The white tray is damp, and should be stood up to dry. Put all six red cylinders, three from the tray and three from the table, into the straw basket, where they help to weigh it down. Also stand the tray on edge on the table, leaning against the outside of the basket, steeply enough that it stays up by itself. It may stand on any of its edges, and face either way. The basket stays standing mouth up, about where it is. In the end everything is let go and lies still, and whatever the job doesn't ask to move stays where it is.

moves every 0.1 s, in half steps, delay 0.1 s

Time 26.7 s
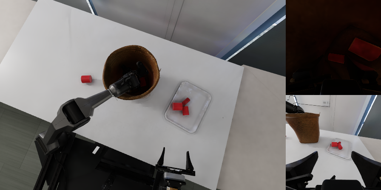C578 R537672218516528595599491486100 L483706316493591540557537427062

hold
L502482493501498497500
L503466486
L504436477502494493500
L506414470502492489500
L502390467503490484500
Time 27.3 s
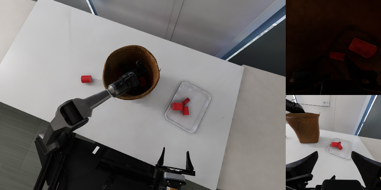C578 R537672218516528595599491486100 L483701316493591541559537428062

L500378466503488480500
L493372464500484478500
L487372466500484477500
L477372466499482475500
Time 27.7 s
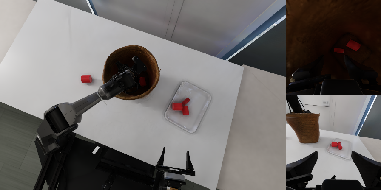C578 R537672218516528595599491486100 L482678312499590544567533434062

L468372467499482475500
L451378467499480475500
L439386468499480475500
L428412474496478478517
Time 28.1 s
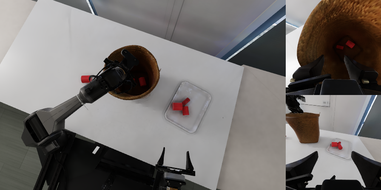C578 R537672218516528595599491486100 L477660308506589545576526440062

L425440481494480483517
L430462486491482486509
L426482490488482490500
L422492491488480490500
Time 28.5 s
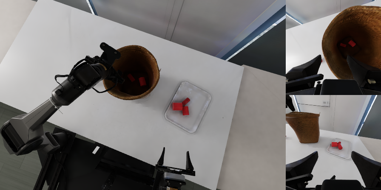C578 R537672218516528595599491486100 L464648307509589545584518449078

L418498492486480490500
L419512494486480492500
L420522498485480493500
L425532499483480494500
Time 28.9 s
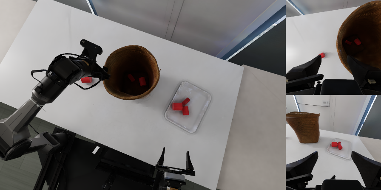C578 R537672218516528595599491486100 L449648307506592540590512459078

L435544503483480494500
L444554504485480493500
L451560506485482495500
L456564508487482494500
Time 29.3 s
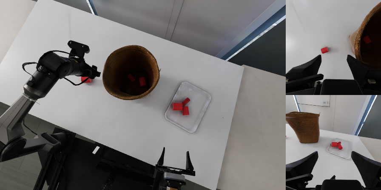C578 R537672218516528595599491486100 L436656308501595531595508470078

L460566509487482494500
L463572510486480492500
L466578511485480493500
L465582509485480493500
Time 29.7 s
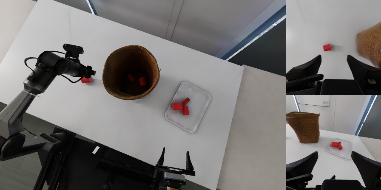C578 R537672218516528595599491486100 L427668310499598522598505482078

L467584508485480495500
L471580507485480495500
L477572507487482494500
L481562505489482493500
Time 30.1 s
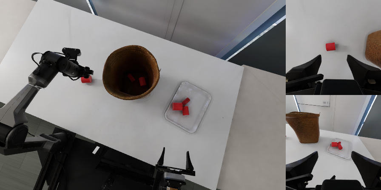C578 R537672218516528595599491486100 L421679311498599514599504490078

L486554503493484494500
L494538502496488495500
L498532501496490495500
L501530502496492495500
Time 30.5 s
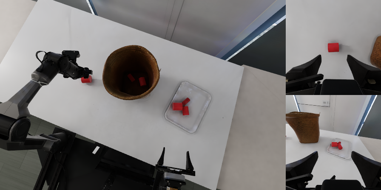C578 R537672218516528595599491486100 L417687311498599510600503497078

L500530500496492495500
L502528499496492495500
L502526499496492495500
L502524499496492495500
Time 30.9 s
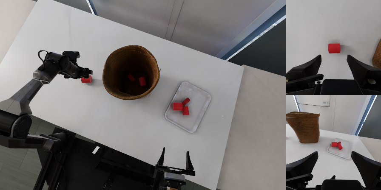C578 R537672218516528595599491486100 L416690311498600507600502499078

L502526499498492494500
L504522499499492496500
L506516498499494496500
L506510498499494496500
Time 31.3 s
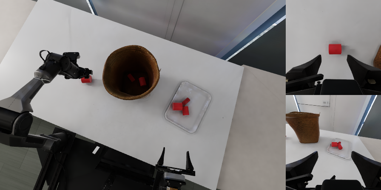C578 R537672218516528595599491486100 L416692312498600506600502501078

L506508498
L506508498
L507508497
L506508498
